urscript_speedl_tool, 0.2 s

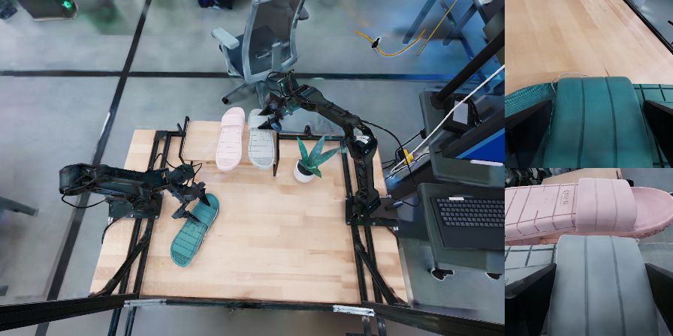R 36 847 604, -80 58 -11, 4 24 97, 71. L -209 991 255, 65 56 -51, -42 -30 -86, 79. Camera 1054, 0 91 42, 100 0 0

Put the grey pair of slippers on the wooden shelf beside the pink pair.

speedl(in_tool([-0.004, -0.001, 0.004, 0.00, 0.00, 0.00]), a=5) # right
rq_move(157) # right
speedl(in_tool([-0.008, -0.002, 0.008, 0.00, 0.00, -0.01]), a=5) # left
rq_move(0) # left
